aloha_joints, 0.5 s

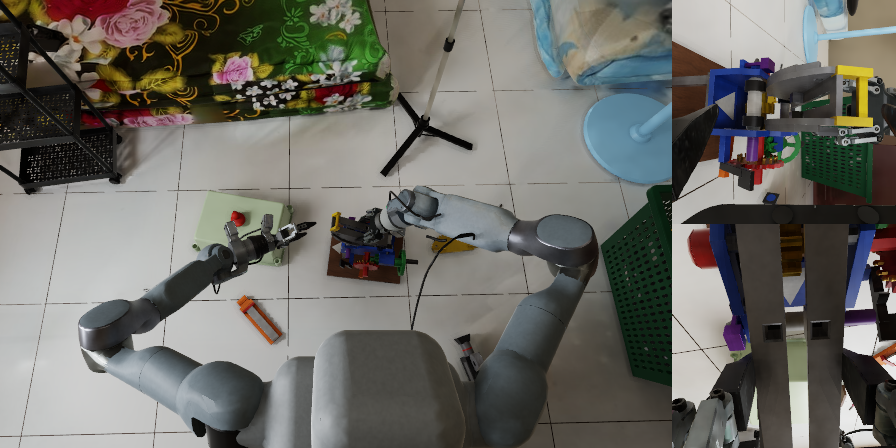R joints 19 56 -88 85 -123 21 25, 475 -19 221, 5 50 -87, -99 11 0, 52. L joints 20 -31 58 -80 -126 19 34, 474 121 256, 41 -86 -30, 1 -33 95, 100. Camera 59 51 1515, 32 0 -95, 0 -100 0
[0.356, -0.536, 1.019, -1.402, -2.201, 0.339, 0.585, 0.99, 0.333, 0.975, -1.536, 1.485, -2.153, 0.372, 0.443, 0.51]

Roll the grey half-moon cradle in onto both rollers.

[0.356, -0.536, 1.019, -1.402, -2.201, 0.339, 0.585, 0.99, 0.407, 1.110, -1.585, 1.473, -2.133, 0.660, 0.439, 0.38]
